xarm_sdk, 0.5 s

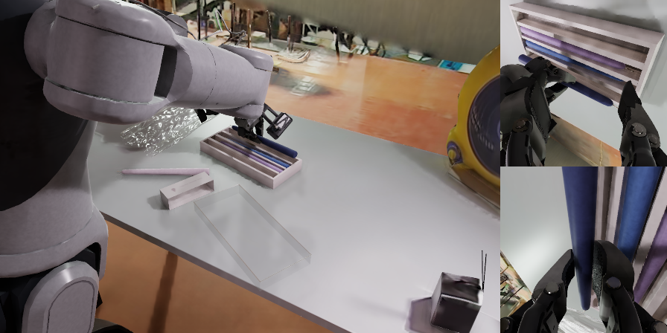R 579 -28 51, 42 -4 -91, -90 10 -42, 17. L 503 82 121, -6 -59 -81, 7 80 -59, 62. Camera -254 -623 665, 66 49 -57, 60 -80 0
right.set_servo_cartesian([579.4, -28.3, 51.2, -154.9, 0.1, -96.1])
right.set_gripper_position(118)
left.set_servo_cartesian([503.4, 82.4, 121.4, -143.8, -0.4, 174.9])
left.set_gripper_position(434)

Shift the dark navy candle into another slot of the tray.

right.set_servo_cartesian([579.6, -27.7, 48.2, -155.0, -0.2, -96.1])
right.set_gripper_position(194)
left.set_servo_cartesian([503.3, 82.2, 121.5, -143.8, -0.4, 174.9])
left.set_gripper_position(425)
